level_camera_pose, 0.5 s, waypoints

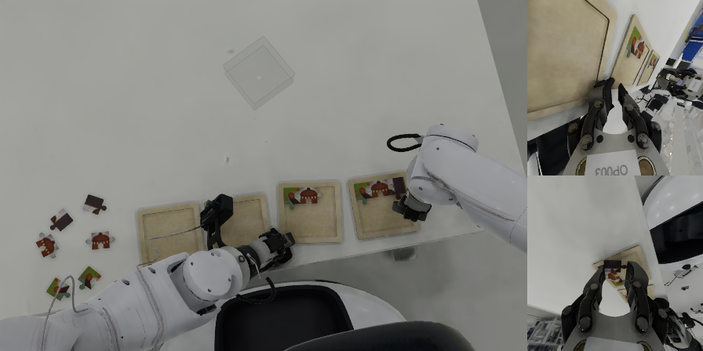R 258 1353 297, 1 100 2, -33 2 -94, 36. L 40 1375 228, 59 70 40, 58 -71 40, 6. Camera 1392, 0 97 24, 100 0 0
R565838324501600502467502406036 L510844307559570540558429540006

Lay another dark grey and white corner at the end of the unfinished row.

R541838325500600501488501401033 L510844307559570541558429540008
